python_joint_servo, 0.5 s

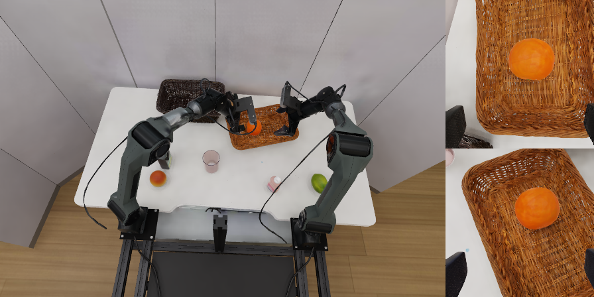R joints -5 109 -79 38 65 -103, 389 -207 167, 9 58 -81, 99 -13 1, 99. L joints -39 121 -97 -12 42 47, 396 -53 173, 31 -41 -86, -94 -24 -22, 98. Camera -189 -10 1021, 46 2 -89, 6 -100 1
right.servo_j([-0.085, 1.902, -1.381, 0.670, 1.133, -1.796])
right.gripper.move(0.099)
left.servo_j([-0.675, 2.115, -1.697, -0.205, 0.733, 0.814])
left.gripper.move(0.098)

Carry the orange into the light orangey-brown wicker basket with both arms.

right.servo_j([-0.086, 1.897, -1.383, 0.660, 1.118, -1.779])
left.servo_j([-0.671, 2.121, -1.700, -0.198, 0.753, 0.812])
left.gripper.move(0.099)
